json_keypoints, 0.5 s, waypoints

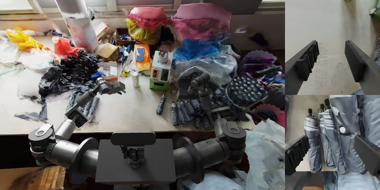R 473 -374 170, 11 1 -99, -1 -100 -1, 65. L 585 155 125, 17 -45 -88, 6 -88 47, 37. Camera -181 -44 1422, 50 2 -87, -1 -100 -2
{"right": {"points": [459.7, -375.6, 288.9, 472.8, -331.8, 170.1, 472.4, -416.7, 169.1]}, "left": {"points": [563.8, 208.7, 230.1, 586.3, 129.4, 138.4, 583.0, 179.8, 111.8]}}

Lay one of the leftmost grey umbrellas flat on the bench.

{"right": {"points": [483.0, -186.4, 201.7, 520.3, -155.3, 84.3, 493.2, -234.6, 84.5]}, "left": {"points": [563.5, 208.9, 230.0, 586.0, 129.6, 138.2, 582.7, 179.6, 111.7]}}
